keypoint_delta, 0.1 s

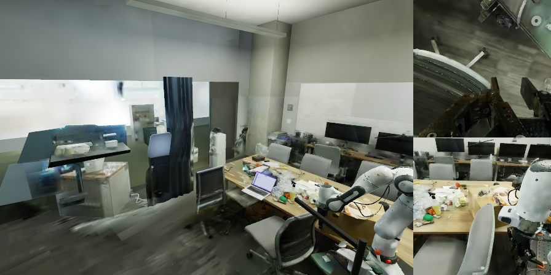R 886 1057 1274, 2 100 -2, -60 0 -80, 33. Camera 1215, 0 26 97, 100 0 0

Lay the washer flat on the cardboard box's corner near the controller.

R485525467499501507501501495
